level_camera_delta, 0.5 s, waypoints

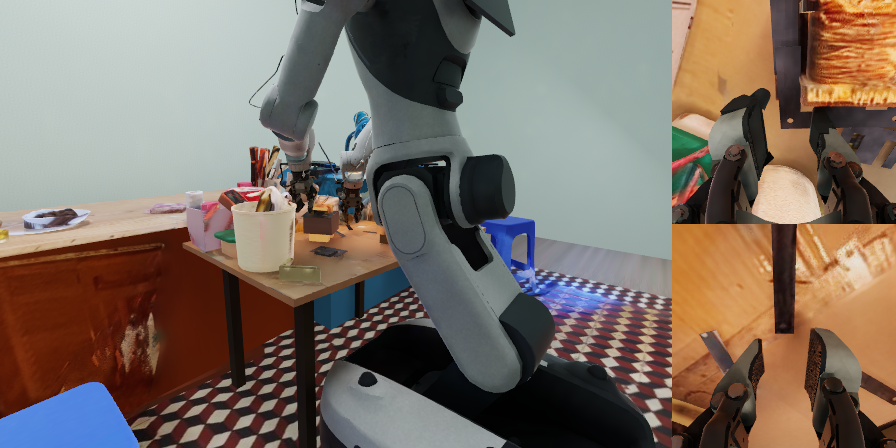R 61 313 1379, -3 98 22, 99 0 15, 31. L -108 231 1200, 6 97 25, 96 2 -29, 28. Camera 352, 0 23 97, 100 0 0

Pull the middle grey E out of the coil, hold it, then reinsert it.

R499526499500500500501 L502509503500498500499
